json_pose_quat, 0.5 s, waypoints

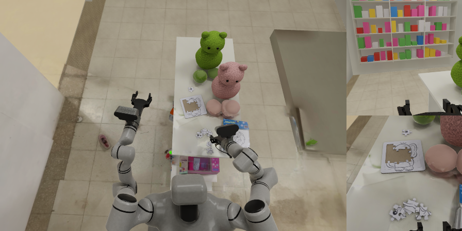R 366 -150 81, 52 18 -84, 27 -96 -4, 37. L 527 234 211, 96 -12 -26, -13 -99 -2, 62. Camera 23 60 1119, 40 2 -92, 4 -100 0
{"right": {"position": [0.366, -0.150, 0.081], "rotation": [0.056, -0.950, -0.123, -0.280], "gripper": 0.037}, "left": {"position": [0.527, 0.234, 0.211], "rotation": [0.034, 0.790, -0.058, 0.609], "gripper": 0.062}}

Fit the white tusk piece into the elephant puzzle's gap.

{"right": {"position": [0.350, -0.144, 0.069], "rotation": [0.056, -0.959, -0.128, -0.246], "gripper": 0.038}}
